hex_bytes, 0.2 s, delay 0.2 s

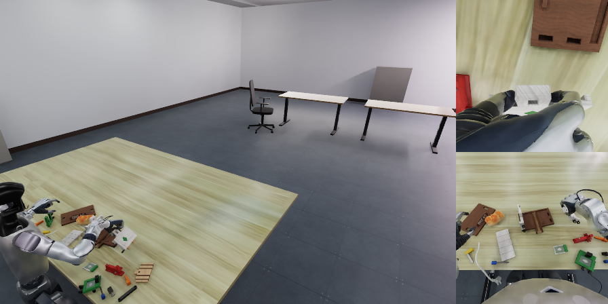R -633 987 1092, 5 100 -1, 24 -1 97, 34, tips -3 72 135, -1 119 133, -11 81 86, -26 81 86, -39 85 77. L -1023 891 1207, 62 60 50, 23 -75 62, 42, tips -1 70 136, -1 127 135, 12 82 88, 27 82 88, 40 86 79. Camera 1109, 0 41 91, 100 0 0

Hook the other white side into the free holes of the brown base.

86483E7E680A9A1832FFF8008008008008008008008008008008008008008008008008008008008008007D1800800800800800800800800800800800800800800800
